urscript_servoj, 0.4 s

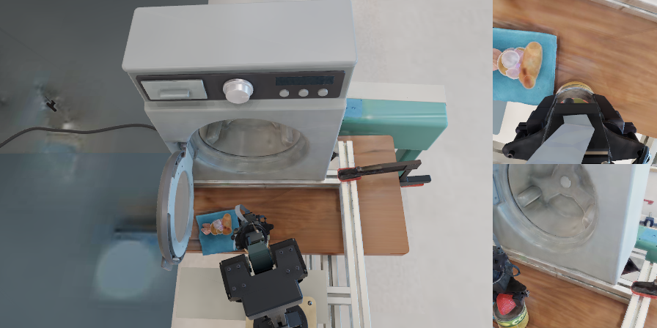R joints 20 6 60 5 10 -3, 201 70 70, 21 7 -98, 31 -95 0, 38. Camera -2 0 923, 41 10 -91, 5 -99 -9
servoj([0.3487, 0.1018, 1.0458, 0.0848, 0.1784, -0.0586])
rq_move(54)

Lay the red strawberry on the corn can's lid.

servoj([0.3440, 0.1127, 1.0437, 0.1414, 0.1804, -0.1168])
rq_move(0)
